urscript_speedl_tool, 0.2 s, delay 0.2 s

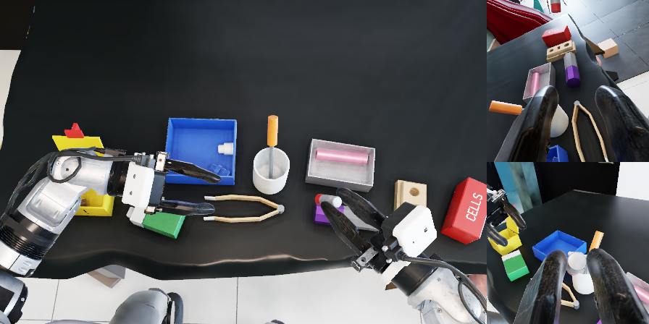R 118 524 160, -64 16 75, 77 11 63, 14. L -48 571 189, 95 29 -9, -20 37 -91, 28. Camera 740, 0 92 38, 100 0 0

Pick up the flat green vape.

speedl(in_tool([-0.045, 0.099, -0.025, -0.33, -0.25, 0.11]), a=5) # right
rq_move(255) # right
speedl(in_tool([-0.043, 0.015, -0.031, -0.19, -0.34, -0.08]), a=5) # left
rq_move(0) # left
